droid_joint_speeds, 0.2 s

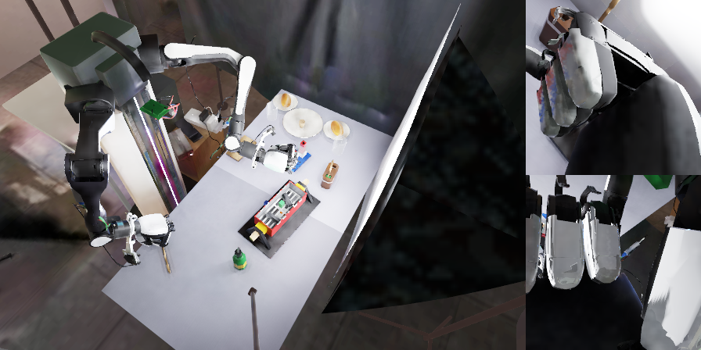R joints -104 -47 53 -16 82 -75, 223 -317 18, -27 19 -94, -59 -81 1, 39, tips 32 102 73, 35 37 78, 22 74 4, 40 70 -7, 51 71 -24. L joints 35 -85 65 104 78 23, 485 219 111, 13 66 -74, 98 -20 0, 30, tips 35 -97 83, 36 -40 84, 20 -70 21, 33 -71 6, 48 -69 -7. Camera 799 -554 1161, -28 49 -83, 87 50 0

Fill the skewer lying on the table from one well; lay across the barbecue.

[-0.01, -0.05, 0.03, 0.01, 0.01, -0.02, 0.62, 0.000, 0.000, 0.000, 0.000, 0.000, 0.000, 0.000, 0.000, 0.000, 0.000, 0.000, 0.000, 0.000, 0.000, 0.000, -0.09, -0.01, -0.04, -0.07, 0.05, 0.11, 0.64, 0.000, 0.000, 0.000, 0.000, 0.000, 0.000, 0.000, 0.000, 0.000, 0.000, 0.000, 0.000, 0.000, 0.000, 0.000]
